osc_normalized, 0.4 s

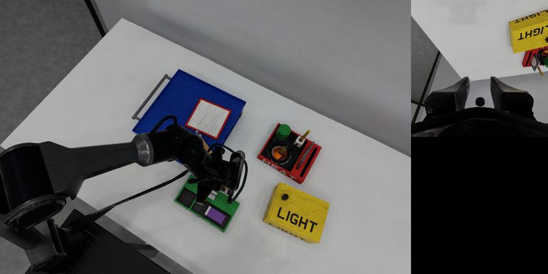R 262 -361 306, 54 -11 -83, 22 97 1, 33. L 321 43 160, 7 -42 -90, 98 20 -2, 8. Camera 167 1 835, 34 20 -92, 52 -86 0

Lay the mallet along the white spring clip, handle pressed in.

[0.001, -0.001, -0.004, 0.001, 0.004, 0.000, 0.32, -0.026, -0.038, -0.240, 0.062, -0.003, -0.126, 1.00]
